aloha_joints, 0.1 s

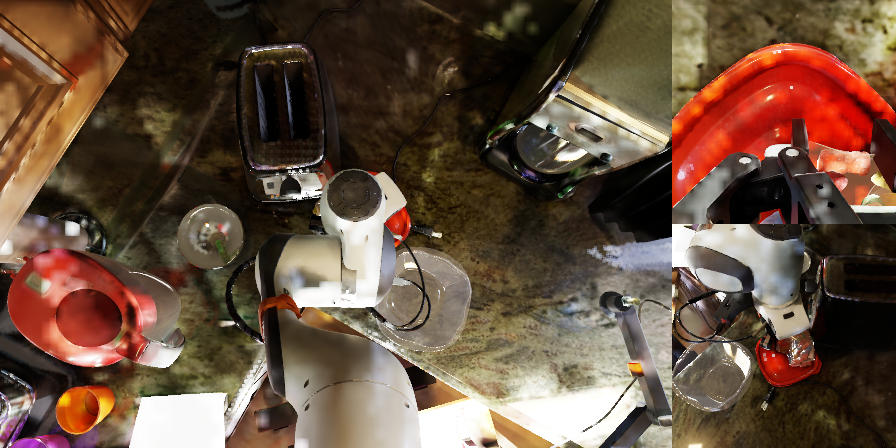R joints 0 8 -12 -136 3 143 9, 483 -111 28, -5 2 -100, 42 91 -1, 40. Camera 384 -60 996, 13 -4 -99, -25 -97 0
[-0.007, 0.136, -0.216, -2.378, 0.047, 2.498, 0.163, 0.46]

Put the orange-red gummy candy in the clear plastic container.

[-0.013, 0.146, -0.209, -2.379, 0.079, 2.525, 0.130, 0.46]
